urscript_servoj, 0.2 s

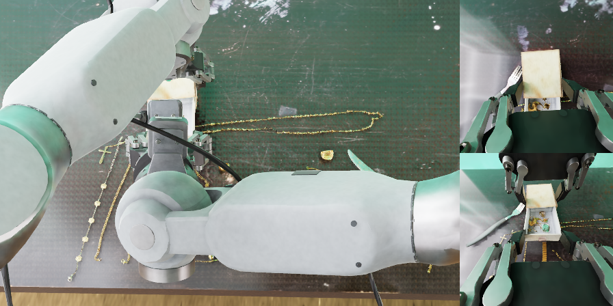R joints 18 87 -77 72 124 8 65, 673 90 42, 75 -5 -66, -7 -100 -1, 64. L joints -31 -85 94 -38 -153 41 -34, 757 84 38, 34 0 -94, -1 -100 -1, 69. Camera 106 69 885, 53 -6 -85, -11 -99 0
servoj([0.3131, 1.5119, -1.3487, 1.2641, 2.1606, 0.1366, 1.1415]) # right
rq_move(91) # right
servoj([-0.5337, -1.4900, 1.6469, -0.6632, -2.6639, 0.7231, -0.5928]) # left
rq_move(79) # left

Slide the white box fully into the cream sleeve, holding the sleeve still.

servoj([0.2719, 1.4852, -1.3243, 1.2755, 2.0678, 0.1246, 1.1220]) # right
rq_move(108) # right
servoj([-0.5331, -1.4903, 1.6470, -0.6634, -2.6636, 0.7247, -0.5904]) # left
rq_move(116) # left
